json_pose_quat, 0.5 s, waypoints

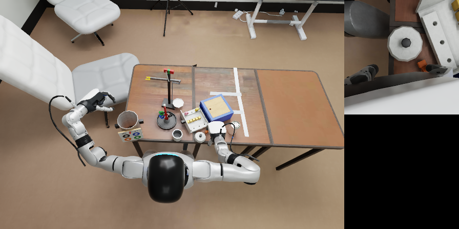R 263 -222 35, 2 26 -97, 100 3 3, 82, tips -20 86 175, -20 184 178, -20 111 95, -39 113 88, -57 125 83. L 319 288 264, 4 -77 -64, 100 2 4, 27, tips 5 115 170, 5 154 172, 13 112 98, 34 115 95, 53 125 92. Camera -173 -20 1067, 49 1 -87, 4 -100 0
{"right": {"position": [0.263, -0.222, 0.035], "rotation": [0.085, -0.691, -0.711, -0.101], "gripper": 0.082, "thumb": [-0.020, 0.086, 0.175], "index": [-0.020, 0.184, 0.178], "middle": [-0.020, 0.111, 0.095], "ring": [-0.039, 0.113, 0.088], "little": [-0.057, 0.125, 0.083]}, "left": {"position": [0.319, 0.288, 0.264], "rotation": [0.318, 0.639, 0.640, -0.285], "gripper": 0.027, "thumb": [0.005, 0.115, 0.170], "index": [0.005, 0.154, 0.172], "middle": [0.013, 0.112, 0.098], "ring": [0.034, 0.115, 0.095], "little": [0.053, 0.125, 0.092]}}

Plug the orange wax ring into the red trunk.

{"right": {"position": [0.260, -0.223, 0.034], "rotation": [0.093, -0.692, -0.709, -0.097], "gripper": 0.089, "thumb": [-0.020, 0.087, 0.175], "index": [-0.020, 0.183, 0.178]}, "left": {"rotation": [0.318, 0.639, 0.640, -0.284], "gripper": 0.030}}
